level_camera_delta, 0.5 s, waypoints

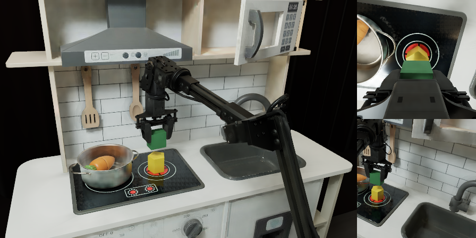R -39 293 616, 0 100 0, 88 0 48, 37. Camera 391, 1 38 92, 100 -3 0

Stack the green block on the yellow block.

R501502502499500499488
